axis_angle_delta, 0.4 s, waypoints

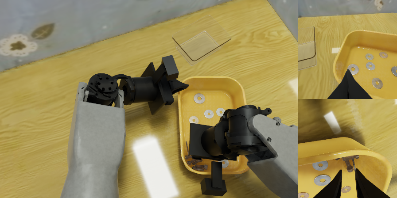R 334 -62 36, 18 16 -97, 55 80 23, 21. L 470 -107 76, -22 -89 -40, -97 24 -1, 0. Camera 263 109 662, 35 -20 -92, -50 -87 0

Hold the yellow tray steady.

right position: 1.0 0.0 -0.7; rotation: 0.79 -0.59 -0.19 0.7; gripper: 2.2
left position: -0.3 0.2 -1.2; rotation: 0.78 0.33 0.53 2.0
